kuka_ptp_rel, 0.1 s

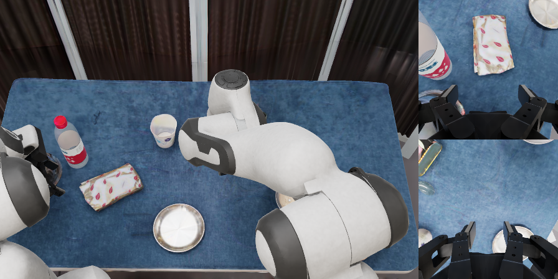R joints 15 -5 6 -143 7 135 43, 411 -82 161, -8 5 -100, -95 -30 6, 40. L joints 27 1 -2 -147 -35 131 74, 387 348 109, 3 -47 -88, -91 -37 17, 85. Camera -204 -56 1359, 50 0 -87, 0 -100 0

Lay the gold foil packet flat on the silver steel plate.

R: PTP_REL {A1 0.49, A2 1.48, A3 0.47, A4 1.48, A5 0.00, A6 -0.30, A7 0.10}
R: GRIP(39.7)
L: PTP_REL {A1 -0.63, A2 -0.62, A3 -0.83, A4 -0.84, A5 1.38, A6 1.01, A7 -2.74}
L: GRIP(84.9)
